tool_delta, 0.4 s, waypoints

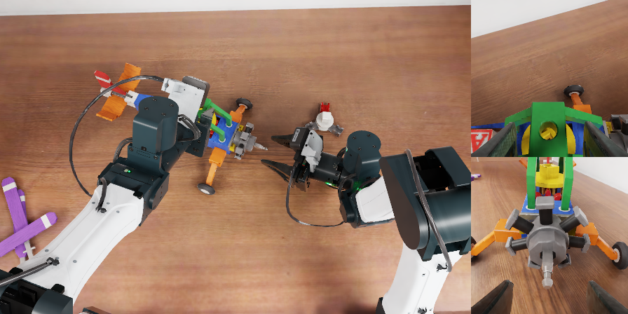R 69 825 327, -90 19 39, 39 -4 92, 51. L -75 728 373, 32 52 79, 93 0 -38, 47. Camera 904, -1 93 36, 100 1 0

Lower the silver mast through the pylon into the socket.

R521500464488493519501 L504500475500502500501
